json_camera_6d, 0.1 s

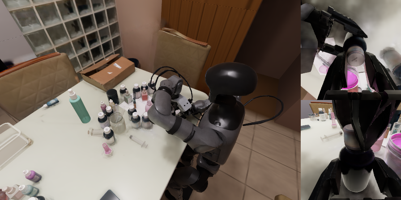R 106 83 764, -96 28 -6, -24 -69 68, 47. L 110 49 730, 3 69 72, -74 50 -45, 27. Camera 654, 0 -70 -72
{"right": {"position": [0.106, 0.083, 0.764], "rotation": [-0.149, -0.664, -0.733, -0.242, -0.695, 0.678], "gripper": 0.047}, "left": {"position": [0.110, 0.049, 0.730], "rotation": [0.669, 0.520, -0.531, -0.742, 0.497, -0.449], "gripper": 0.027}}

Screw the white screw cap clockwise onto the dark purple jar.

{"right": {"position": [0.107, 0.085, 0.762], "rotation": [-0.148, -0.665, -0.732, -0.260, -0.688, 0.678], "gripper": 0.005}, "left": {"position": [0.111, 0.050, 0.728], "rotation": [0.337, 0.669, -0.662, -0.941, 0.247, -0.230], "gripper": 0.000}}
